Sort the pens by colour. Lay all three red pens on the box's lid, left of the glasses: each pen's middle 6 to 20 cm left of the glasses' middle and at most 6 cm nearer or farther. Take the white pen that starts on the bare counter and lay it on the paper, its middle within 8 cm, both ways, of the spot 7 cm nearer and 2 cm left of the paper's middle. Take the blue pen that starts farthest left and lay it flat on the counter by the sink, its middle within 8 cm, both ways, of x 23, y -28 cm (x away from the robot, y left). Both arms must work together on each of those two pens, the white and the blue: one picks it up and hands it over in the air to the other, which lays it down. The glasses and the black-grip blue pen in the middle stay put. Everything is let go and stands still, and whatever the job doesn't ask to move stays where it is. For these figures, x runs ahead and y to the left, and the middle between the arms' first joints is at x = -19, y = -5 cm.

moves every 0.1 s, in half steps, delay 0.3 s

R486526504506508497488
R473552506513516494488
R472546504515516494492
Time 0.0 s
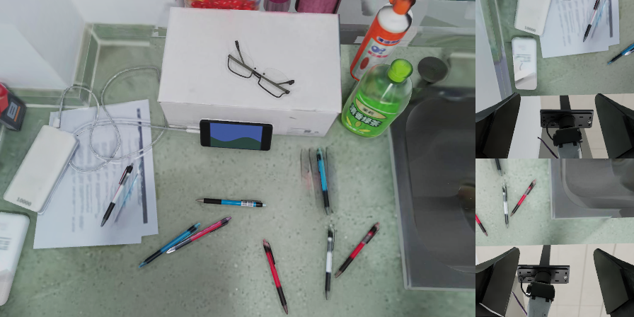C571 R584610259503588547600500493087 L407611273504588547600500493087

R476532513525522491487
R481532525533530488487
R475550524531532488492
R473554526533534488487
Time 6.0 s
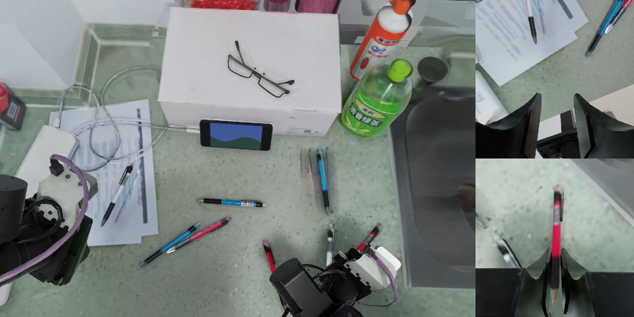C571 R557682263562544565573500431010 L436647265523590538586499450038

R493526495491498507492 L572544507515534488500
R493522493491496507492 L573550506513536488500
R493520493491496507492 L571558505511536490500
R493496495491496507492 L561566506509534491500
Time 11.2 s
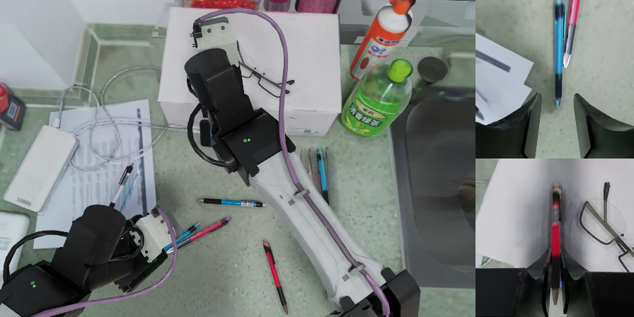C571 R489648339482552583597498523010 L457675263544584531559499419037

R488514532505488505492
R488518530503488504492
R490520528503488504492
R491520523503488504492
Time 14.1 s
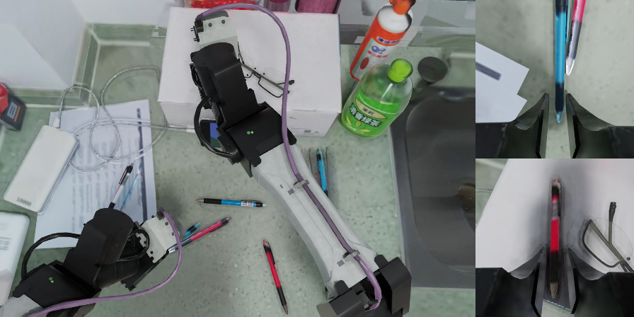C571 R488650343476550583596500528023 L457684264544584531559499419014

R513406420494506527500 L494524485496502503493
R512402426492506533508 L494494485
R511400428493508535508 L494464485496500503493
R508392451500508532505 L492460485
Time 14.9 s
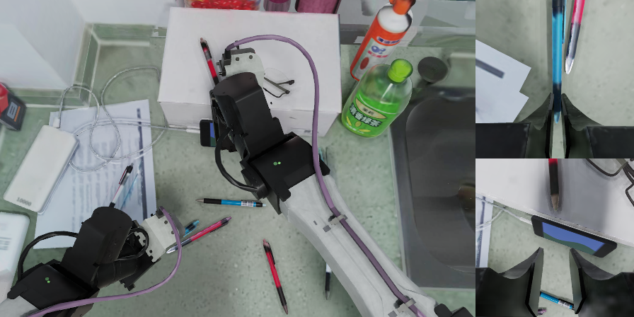C571 R494651321473566570596514524031 L457680264544584532560499420008

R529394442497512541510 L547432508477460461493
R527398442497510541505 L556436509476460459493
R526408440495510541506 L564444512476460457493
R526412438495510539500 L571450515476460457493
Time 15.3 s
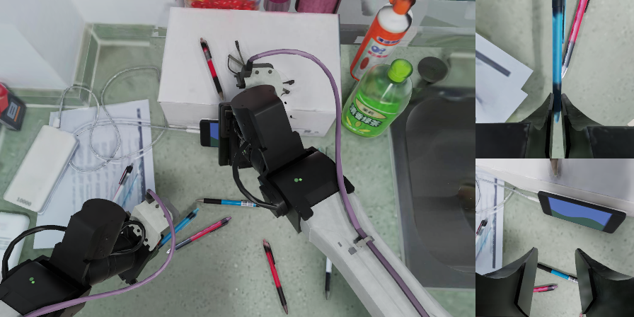C571 R498649311467569564594527519045 L461671266547581535570489430008

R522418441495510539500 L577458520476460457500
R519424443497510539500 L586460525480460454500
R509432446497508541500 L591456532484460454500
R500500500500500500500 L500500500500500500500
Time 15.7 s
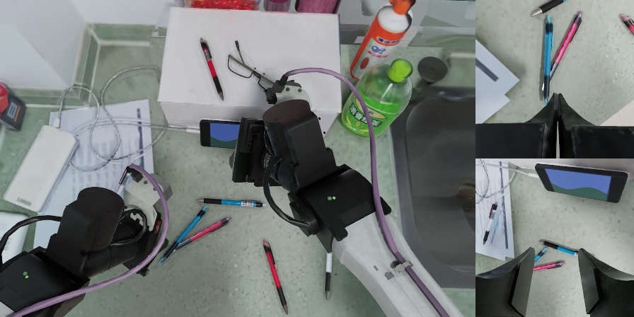C571 R503649301461572558591541510051 L468664269552577538581470449000

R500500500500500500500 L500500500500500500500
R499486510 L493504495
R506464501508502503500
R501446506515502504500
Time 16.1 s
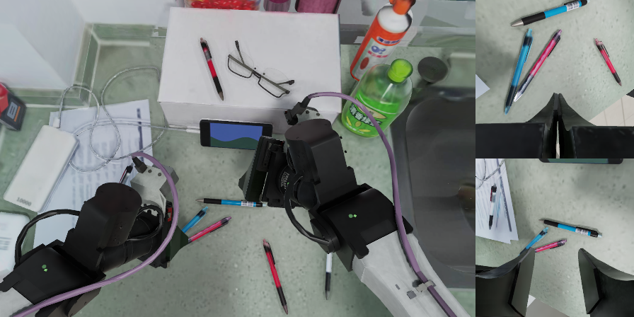C571 R506654294457576550588548502051 L475662270555575537583458463000

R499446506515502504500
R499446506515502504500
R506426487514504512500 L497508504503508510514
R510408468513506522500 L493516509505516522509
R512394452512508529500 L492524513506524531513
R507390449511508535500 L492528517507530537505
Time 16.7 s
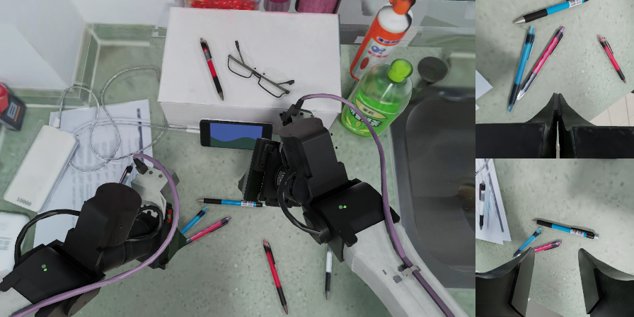C571 R506657293459578547588547501051 L475662269554575537583459462001

R506398451509510535500 L489532512508534541512
R504410451505508536500 L489532508508534541508
R500426468506506529500 L488526504506526531505
R501430474506506527500 L488524504504524530500
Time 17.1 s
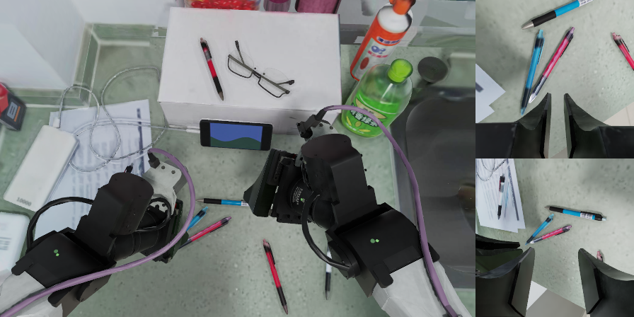C571 R508648286453573550584554501051 L474664272549580535584468455014

R499436476507506525500 L488522504503522526500
R501436474507506523500 L493520507503520526500
R499434478509504521500 L492520503503518522500
R499440490511504519500 L494516501500514518500
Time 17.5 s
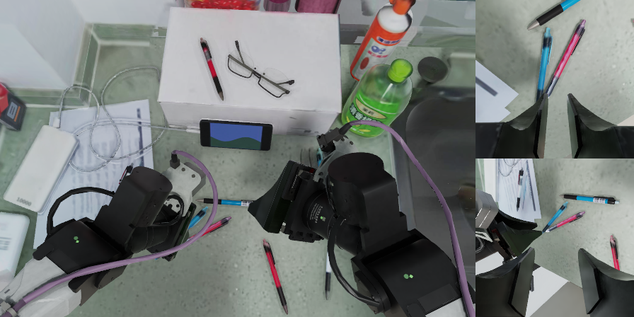C571 R509640279447568551578563497051 L473668273541586532581482444022

R497456494508502515500 L494518501500514516500
R498466498508502511500 L495520505500512516500
R498468502509502509500 L495522505500514516500
R498466502509502509500 L495524505500514516500
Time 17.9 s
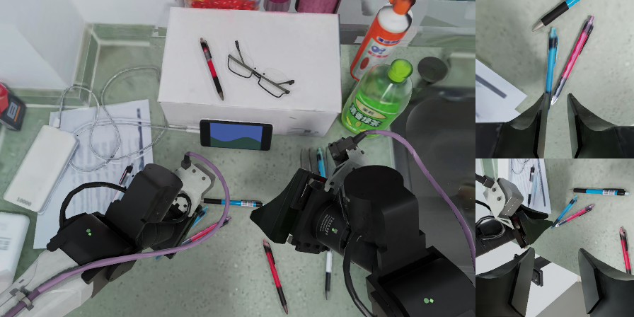C571 R510635275443564552573568495051 L472670274535589531578491438022

R498466502509502509500 L495522507500514514500
R499468504509502507500 L497520504500512514500
R497474504509500505500 L498516502499510510500
R497486504506500503500 L498512500499508508500
